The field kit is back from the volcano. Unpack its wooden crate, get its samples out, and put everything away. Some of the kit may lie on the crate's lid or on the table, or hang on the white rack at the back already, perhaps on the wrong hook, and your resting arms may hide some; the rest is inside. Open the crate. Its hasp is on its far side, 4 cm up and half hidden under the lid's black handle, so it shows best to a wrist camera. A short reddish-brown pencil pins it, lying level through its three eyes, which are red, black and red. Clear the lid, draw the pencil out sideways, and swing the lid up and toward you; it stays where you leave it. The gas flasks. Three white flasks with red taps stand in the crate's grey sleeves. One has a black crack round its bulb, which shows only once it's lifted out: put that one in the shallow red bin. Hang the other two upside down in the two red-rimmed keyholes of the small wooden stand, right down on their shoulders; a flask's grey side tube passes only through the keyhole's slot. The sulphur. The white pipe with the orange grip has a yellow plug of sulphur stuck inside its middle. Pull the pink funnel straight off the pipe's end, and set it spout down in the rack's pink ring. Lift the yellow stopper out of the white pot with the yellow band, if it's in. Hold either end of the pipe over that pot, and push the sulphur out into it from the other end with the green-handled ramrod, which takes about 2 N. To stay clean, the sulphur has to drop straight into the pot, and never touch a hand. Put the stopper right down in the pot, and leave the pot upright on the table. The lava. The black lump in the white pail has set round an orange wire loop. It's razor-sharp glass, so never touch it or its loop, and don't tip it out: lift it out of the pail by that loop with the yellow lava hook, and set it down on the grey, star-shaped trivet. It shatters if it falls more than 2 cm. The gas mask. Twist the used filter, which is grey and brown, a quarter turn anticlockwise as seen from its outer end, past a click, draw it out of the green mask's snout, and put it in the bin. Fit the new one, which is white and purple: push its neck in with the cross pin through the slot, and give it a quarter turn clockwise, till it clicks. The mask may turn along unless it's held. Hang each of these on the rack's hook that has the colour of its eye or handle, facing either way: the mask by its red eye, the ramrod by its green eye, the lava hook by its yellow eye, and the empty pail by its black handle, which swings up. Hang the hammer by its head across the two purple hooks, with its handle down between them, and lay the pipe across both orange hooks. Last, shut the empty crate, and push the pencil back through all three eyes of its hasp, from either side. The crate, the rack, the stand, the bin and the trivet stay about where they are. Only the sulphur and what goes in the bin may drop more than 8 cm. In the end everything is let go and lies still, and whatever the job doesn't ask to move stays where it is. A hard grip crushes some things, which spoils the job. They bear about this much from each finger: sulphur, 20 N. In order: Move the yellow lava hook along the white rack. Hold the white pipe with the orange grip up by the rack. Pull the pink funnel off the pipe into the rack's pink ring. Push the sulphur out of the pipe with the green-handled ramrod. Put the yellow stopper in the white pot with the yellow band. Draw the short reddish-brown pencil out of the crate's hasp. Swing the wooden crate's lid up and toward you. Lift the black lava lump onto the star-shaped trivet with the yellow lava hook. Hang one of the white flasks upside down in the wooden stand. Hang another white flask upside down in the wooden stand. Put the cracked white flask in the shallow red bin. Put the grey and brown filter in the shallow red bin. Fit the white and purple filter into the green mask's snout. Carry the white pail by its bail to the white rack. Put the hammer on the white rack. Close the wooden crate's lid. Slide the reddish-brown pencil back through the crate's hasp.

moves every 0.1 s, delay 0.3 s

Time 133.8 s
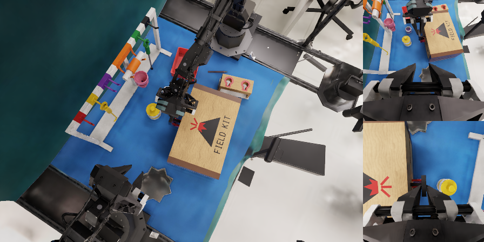C575 R494699309479589459406492532011 L471655258535570562587499451033

R524452491508497523490
R526454490508497523490
R530455489508497524490
R533458488508497524490
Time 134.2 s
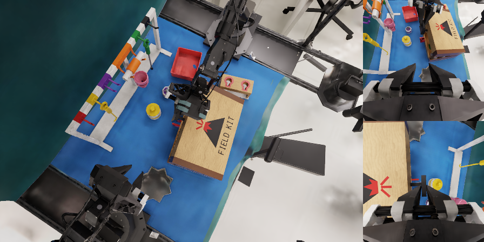C575 R499682307454583468412462530011 L471655258535570562587499451033

R536461487508497524490
R537466486508498523490
R536471486508499522490
R536474486508499521490
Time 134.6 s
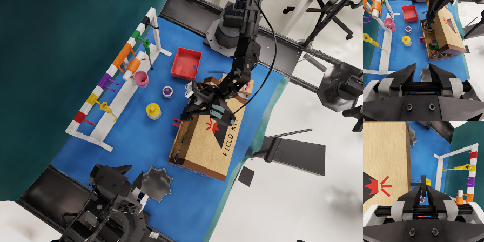C575 R509668304433570474426438524011 L471655258535570562587499451033

R527482489505500516490
R529484489505500516490
R533484488506500518490
R529487489505499515490
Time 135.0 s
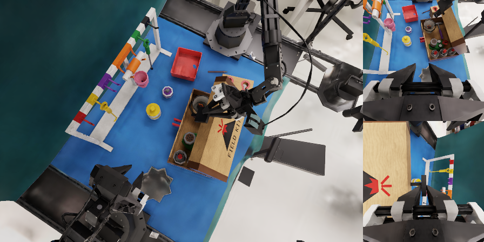C575 R521658300418553479443420518011 L471655258535570562587499451033

R532488488505498515490
R536488486506499518490
R533491488505498515490
R534493487505498516490
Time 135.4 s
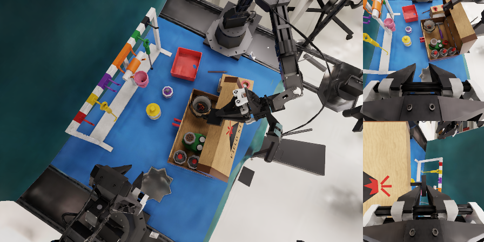C575 R529654297411541482456411514011 L471655258535570562587499451033

R538494486506498518490
R534495487505498515490
R535499487505498515490
R534500488505499515490
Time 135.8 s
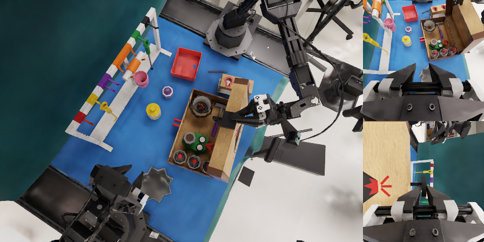C575 R540651294404524484475404507011 L471655258535570562587499451033

R534501488505498515490
R523501491503498510490
R520502493502499508490
R519503493502499508490
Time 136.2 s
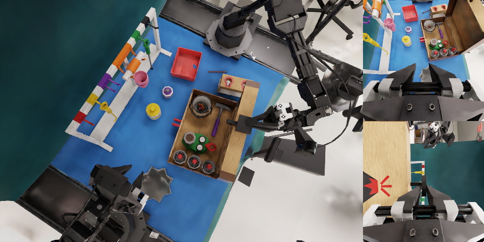C575 R550650290401508485492400502011 L471655258535570562587499451033

R518503493503499508490
R517503494502499507490
R514503495502499506490
R513503495502499505490
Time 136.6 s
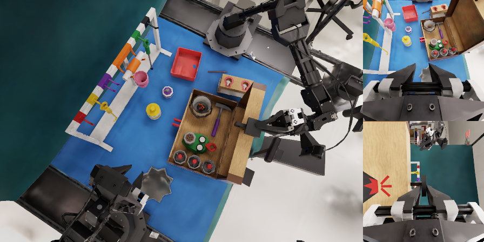C575 R556650288401499485501400498011 L471655258535570562587499451033

R512503496502499505490
R513503496502498505490
R511502496501499504490
R509502497501499503490
